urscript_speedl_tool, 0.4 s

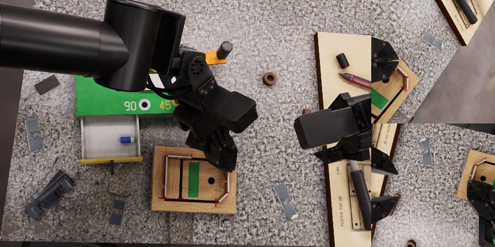R 376 747 163, -1 100 0, -25 0 97, 36. L 224 818 129, 48 70 -52, -73 0 -68, 2. Camera 866, 17 96 24, 98 -18 0

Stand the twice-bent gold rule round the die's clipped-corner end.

speedl(in_tool([0.025, -0.029, 0.027, 0.01, 0.00, -0.74]), a=5) # right
rq_move(168) # right
speedl(in_tool([0.018, 0.001, -0.015, 0.01, -0.02, 0.00]), a=5) # left
rq_move(223) # left
